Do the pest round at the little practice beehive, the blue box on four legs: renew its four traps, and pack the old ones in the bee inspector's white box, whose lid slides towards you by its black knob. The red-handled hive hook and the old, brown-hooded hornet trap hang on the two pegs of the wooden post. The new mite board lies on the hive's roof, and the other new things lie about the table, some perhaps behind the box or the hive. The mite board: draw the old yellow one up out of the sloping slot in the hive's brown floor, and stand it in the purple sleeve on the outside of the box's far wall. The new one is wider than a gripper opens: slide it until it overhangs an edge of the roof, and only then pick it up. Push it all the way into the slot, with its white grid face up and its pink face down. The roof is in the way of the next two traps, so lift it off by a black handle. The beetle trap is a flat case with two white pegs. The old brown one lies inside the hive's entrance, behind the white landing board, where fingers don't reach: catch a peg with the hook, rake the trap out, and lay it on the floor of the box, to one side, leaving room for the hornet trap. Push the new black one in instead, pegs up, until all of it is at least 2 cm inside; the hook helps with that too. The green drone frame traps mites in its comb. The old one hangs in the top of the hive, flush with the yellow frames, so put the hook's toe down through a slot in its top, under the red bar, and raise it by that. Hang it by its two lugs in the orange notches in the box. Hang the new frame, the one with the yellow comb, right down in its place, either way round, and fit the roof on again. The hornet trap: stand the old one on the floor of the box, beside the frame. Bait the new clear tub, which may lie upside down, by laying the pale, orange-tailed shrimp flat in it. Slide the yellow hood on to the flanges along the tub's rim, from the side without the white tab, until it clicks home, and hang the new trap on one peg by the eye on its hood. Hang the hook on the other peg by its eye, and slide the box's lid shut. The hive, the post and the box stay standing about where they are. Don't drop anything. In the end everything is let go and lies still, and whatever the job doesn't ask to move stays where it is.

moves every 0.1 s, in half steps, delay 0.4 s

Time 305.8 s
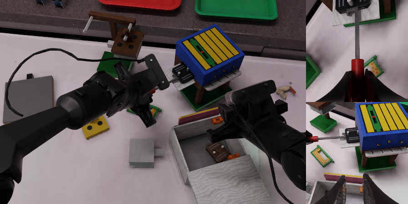C560 R537631331466556575591501541019 L498654352530580553548535420015

L538478522504498500490
L536476522
L536476522
L524476516
L511478507
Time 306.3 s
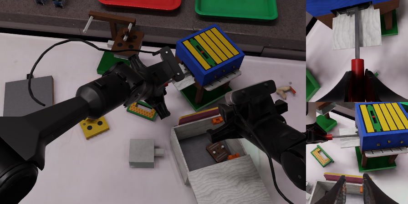C560 R537631331466556575591501541019 L506654357530580553548535420015

L489482493
L474486485
L474486485
L472484485
L475478489
